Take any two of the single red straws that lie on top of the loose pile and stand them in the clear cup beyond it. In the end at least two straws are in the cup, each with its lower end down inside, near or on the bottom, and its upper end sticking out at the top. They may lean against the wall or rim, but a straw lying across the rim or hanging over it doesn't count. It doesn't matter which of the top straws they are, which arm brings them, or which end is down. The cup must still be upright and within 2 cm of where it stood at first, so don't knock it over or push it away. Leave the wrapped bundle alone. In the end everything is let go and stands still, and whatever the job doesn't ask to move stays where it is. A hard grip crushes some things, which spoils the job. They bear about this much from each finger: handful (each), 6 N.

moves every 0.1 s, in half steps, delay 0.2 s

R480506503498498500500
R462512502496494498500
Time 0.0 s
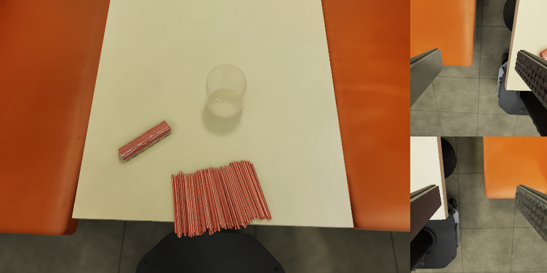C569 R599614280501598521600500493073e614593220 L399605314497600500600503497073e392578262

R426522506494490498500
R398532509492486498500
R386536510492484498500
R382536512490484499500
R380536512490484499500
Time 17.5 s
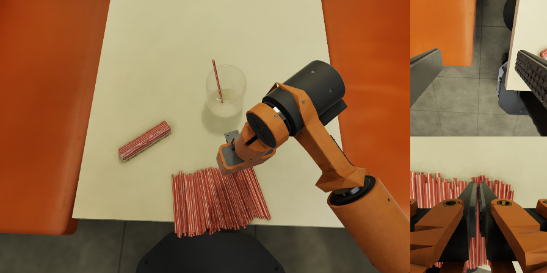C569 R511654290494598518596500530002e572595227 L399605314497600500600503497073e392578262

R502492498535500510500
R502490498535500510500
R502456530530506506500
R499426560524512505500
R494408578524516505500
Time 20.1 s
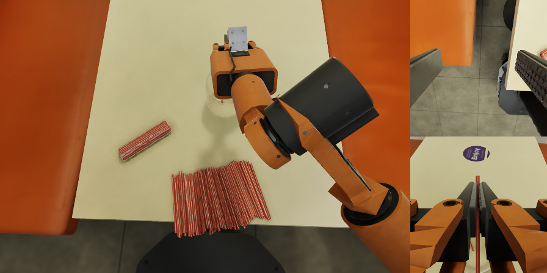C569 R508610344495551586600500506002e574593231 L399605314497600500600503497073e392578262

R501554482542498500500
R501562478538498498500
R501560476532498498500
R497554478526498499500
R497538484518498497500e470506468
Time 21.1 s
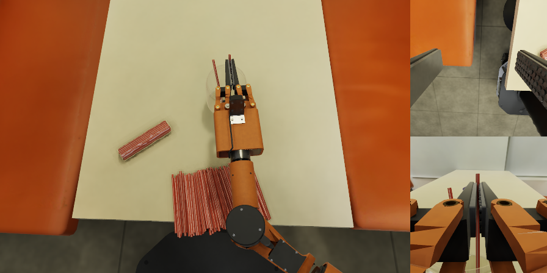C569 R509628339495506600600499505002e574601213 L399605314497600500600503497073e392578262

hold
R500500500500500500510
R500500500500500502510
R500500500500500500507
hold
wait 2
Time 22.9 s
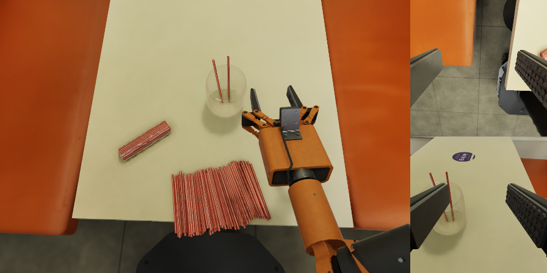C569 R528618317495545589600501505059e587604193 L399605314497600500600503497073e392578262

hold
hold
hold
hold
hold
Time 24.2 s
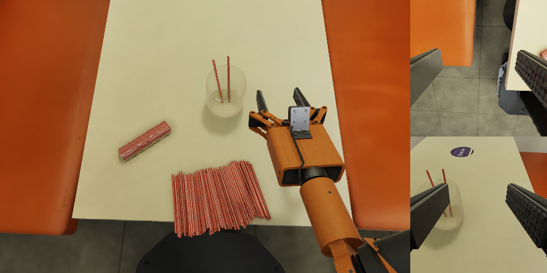C569 R529617316495547588600501505059e589604194 L399605314497600500600503497073e392578262

done
